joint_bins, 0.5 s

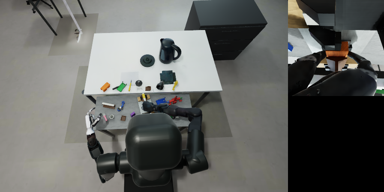R joints -54 -29 85 11 -76 -6 -8, 441 14 -47, 60 13 -79, -23 97 -1, 38, tips 0 96 168, -4 155 182, -10 98 117, -31 99 119, -48 100 120. L joints 11 18 29 -18 -10 -6 -10, 331 376 161, 71 -70 1, 64 65 42, 51, tips -8 103 160, -6 176 167, 8 110 110, 33 113 109, 41 114 111. Camera 40 24 1092, 40 1 -92, -2 -100 -2

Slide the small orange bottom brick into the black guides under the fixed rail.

127 129 129 129 128 126 128 0 128 128 128 128 128 128 128 128 128 128 128 128 128 128 128 128 128 128 128 128 128 128 141 128 128 128 128 128 128 128 128 128 128 128 128 128 128 128
